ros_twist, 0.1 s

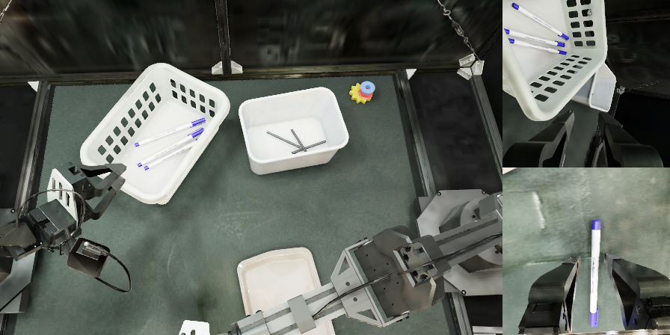R -205 65 13, -8 -8 -99, -99 15 7, 25. L 97 172 198, 57 -66 -49, 32 -38 87, 24. Camera -154 -27 796, 40 -2 -92, -5 -100 1

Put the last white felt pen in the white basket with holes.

right_twist: {linear: {x: 0.000, y: 0.000, z: 0.000}, angular: {x: 0.00, y: 0.00, z: 0.00}}
right_gripper: {position: 0.022}
left_twist: {linear: {x: 0.000, y: 0.000, z: 0.000}, angular: {x: 0.00, y: 0.00, z: 0.00}}
left_gripper: {position: 0.024}
